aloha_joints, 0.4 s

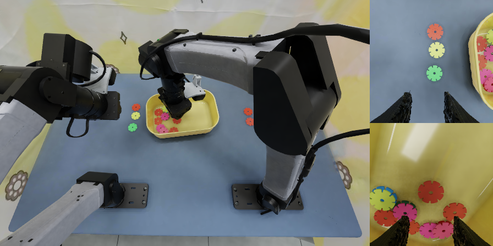R joints 46 115 91 -66 -1 105, 259 48 64, -2 1 -100, -86 -50 1, 42. L joints -4 56 51 -61 -2 -4, 221 221 146, 41 1 -91, 0 -100 -1, 32. Camera -13 7 538, 44 2 -90, 1 -100 -2
[-0.069, 0.970, 0.882, -1.059, -0.037, -0.070, 0.34, 0.805, 2.009, 1.591, -1.151, -0.022, 1.840, 0.45]

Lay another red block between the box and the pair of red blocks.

[-0.069, 0.970, 0.882, -1.059, -0.037, -0.070, 0.34, 0.808, 2.002, 1.574, -1.146, -0.011, 1.850, 0.46]
